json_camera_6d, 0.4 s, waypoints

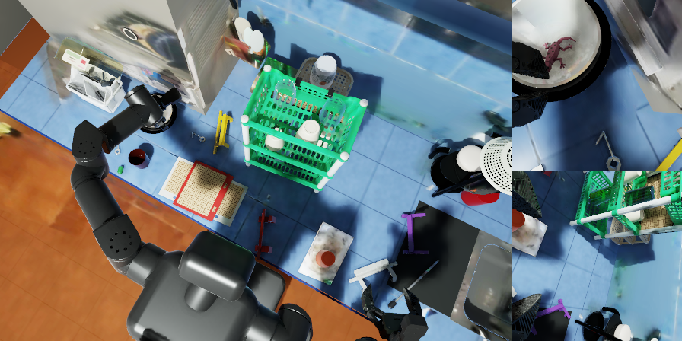R 387 330 1014, 9 -62 78, 99 10 -3, 95. L -401 -200 1461, -5 11 99, 60 80 -6, 17. Camera 1435, 0 -27 -96
{"right": {"position": [0.387, 0.330, 1.014], "rotation": [0.061, -0.778, -0.625, 0.994, 0.104, -0.032], "gripper": 0.095}, "left": {"position": [-0.401, -0.200, 1.461], "rotation": [0.801, -0.589, 0.105, 0.596, 0.801, -0.060], "gripper": 0.017}}

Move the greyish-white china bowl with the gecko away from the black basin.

{"right": {"position": [0.387, 0.330, 1.014], "rotation": [0.061, -0.778, -0.625, 0.994, 0.104, -0.032], "gripper": 0.095}, "left": {"position": [-0.402, -0.199, 1.467], "rotation": [0.802, -0.588, 0.106, 0.595, 0.801, -0.061], "gripper": 0.016}}
